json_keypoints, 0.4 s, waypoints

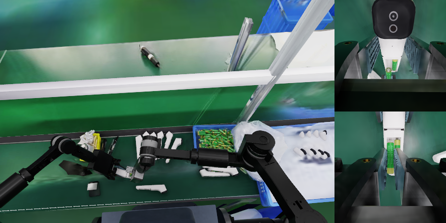R 283 136 50, 7 27 -96, 96 -28 0, 8. L 308 205 24, -14 -46 -88, 96 -28 -1, 34. Camera 38 -20 1194, 46 -3 -89, -7 -100 -1
{"right": {"points": [274.3, 103.9, 165.3, 269.5, 140.3, 50.2, 296.7, 132.5, 50.1]}, "left": {"points": [324.9, 260.2, 129.2, 334.5, 198.0, 23.5, 282.3, 213.0, 23.9]}}

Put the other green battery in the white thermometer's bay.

{"right": {"points": [276.3, 112.2, 153.8, 275.2, 147.9, 38.8, 294.5, 142.6, 38.7]}, "left": {"points": [324.9, 260.2, 129.2, 328.9, 199.6, 23.5, 287.8, 211.5, 23.8]}}
